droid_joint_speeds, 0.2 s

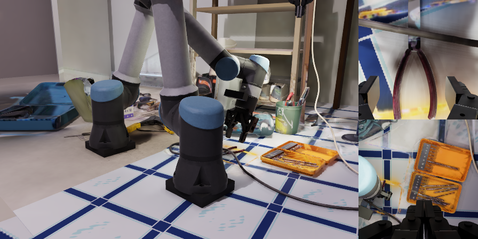R joints -203 -98 78 -73 -88 -38, 444 -261 496, 5 2 -100, 26 -97 -1, 1. L joints -236 -70 113 -118 -106 134, 316 -121 60, -36 6 -93, 15 99 0, 58. Camera -586 -743 414, 68 69 -26, 71 -70 0

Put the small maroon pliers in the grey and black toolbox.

[0.00, 0.00, 0.00, 0.00, 0.00, 0.00, 1.00, -0.13, 0.16, 0.36, -0.56, -0.03, -0.13, 0.32]
